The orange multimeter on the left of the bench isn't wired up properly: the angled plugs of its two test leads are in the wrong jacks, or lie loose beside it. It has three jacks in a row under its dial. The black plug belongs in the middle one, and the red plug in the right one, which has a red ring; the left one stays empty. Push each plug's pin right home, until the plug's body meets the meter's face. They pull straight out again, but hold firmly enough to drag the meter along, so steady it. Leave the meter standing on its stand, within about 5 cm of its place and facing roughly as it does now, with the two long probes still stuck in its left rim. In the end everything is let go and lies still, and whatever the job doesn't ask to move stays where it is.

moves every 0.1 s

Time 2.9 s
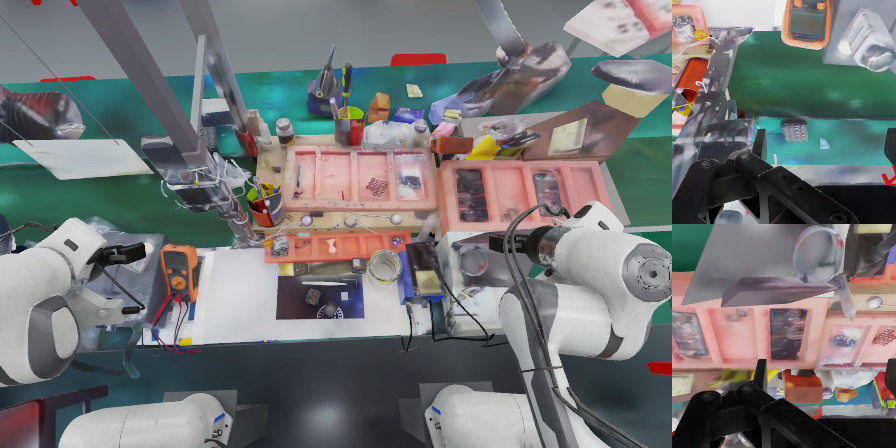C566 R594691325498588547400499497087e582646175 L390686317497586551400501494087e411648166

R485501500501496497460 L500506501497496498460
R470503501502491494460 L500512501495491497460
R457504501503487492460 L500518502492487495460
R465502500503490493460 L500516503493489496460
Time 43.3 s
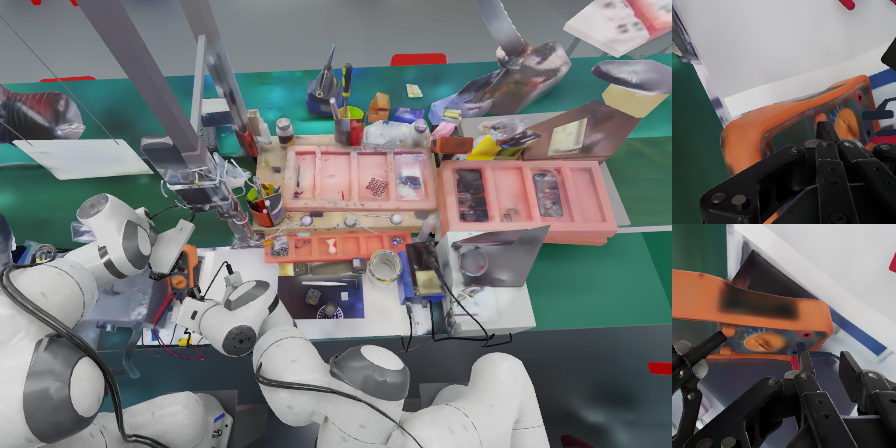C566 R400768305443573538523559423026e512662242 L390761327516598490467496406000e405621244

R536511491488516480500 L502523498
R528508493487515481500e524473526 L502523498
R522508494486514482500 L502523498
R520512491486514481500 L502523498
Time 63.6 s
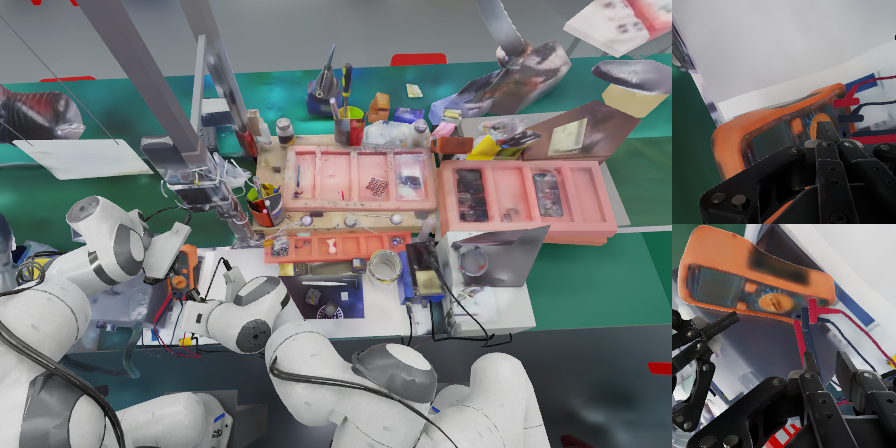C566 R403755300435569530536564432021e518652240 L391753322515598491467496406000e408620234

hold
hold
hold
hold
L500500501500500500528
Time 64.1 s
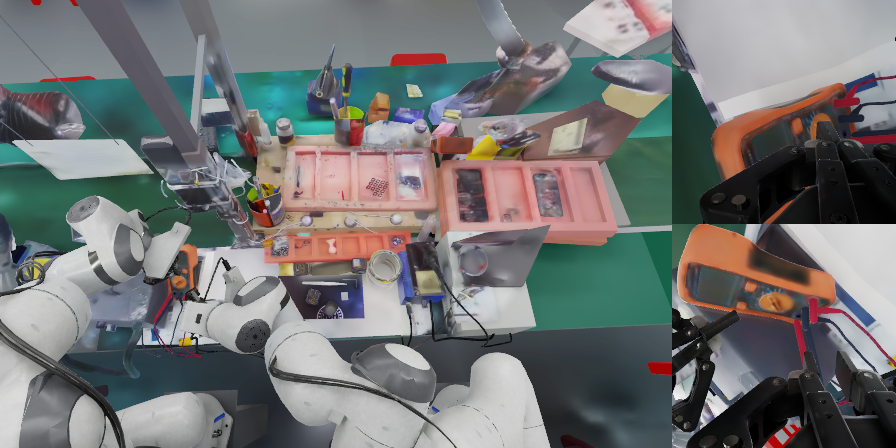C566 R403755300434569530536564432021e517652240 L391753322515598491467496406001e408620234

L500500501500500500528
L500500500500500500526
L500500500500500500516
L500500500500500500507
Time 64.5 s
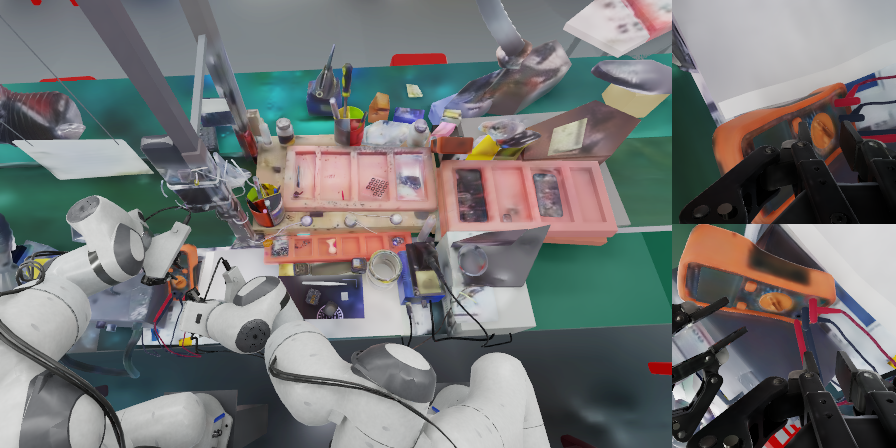C566 R403755300434569530536564432021e517652240 L391753322515598491467497406028e408620234

hold
hold
hold
hold
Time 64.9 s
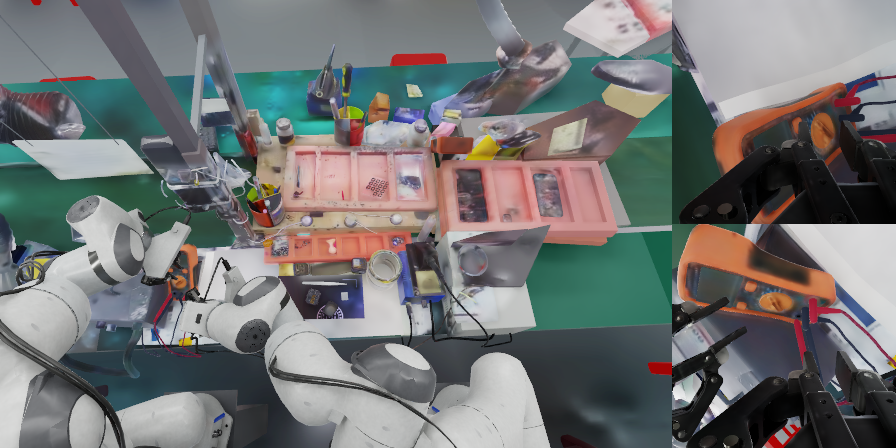C566 R403755300434569530536564432021e517652240 L391753322515598491467497406028e408620234

hold
hold
hold
hold
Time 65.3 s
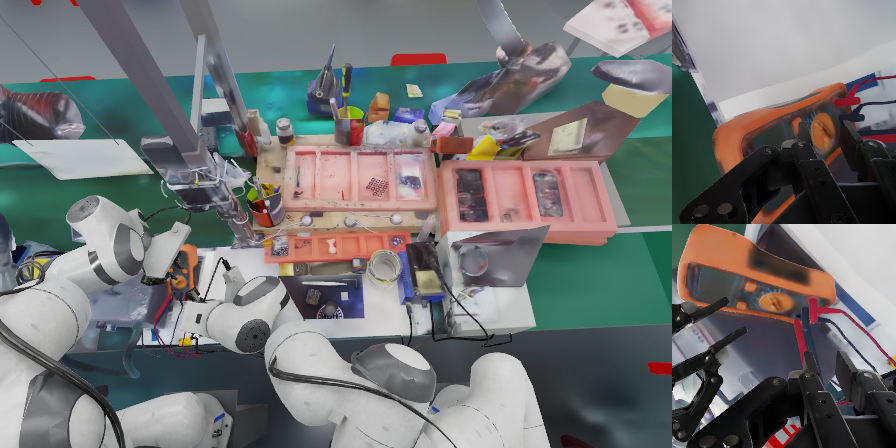C566 R403755300434569530536564432021e517652240 L391753322515598491467497406028e408620234

hold
hold
hold
hold
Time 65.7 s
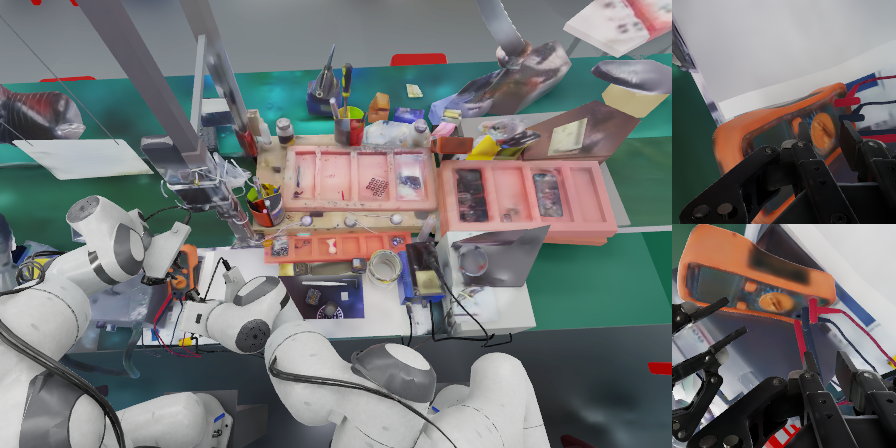C566 R403755300434569530536564432021e517652240 L391753322515598491467497406028e408620234

done
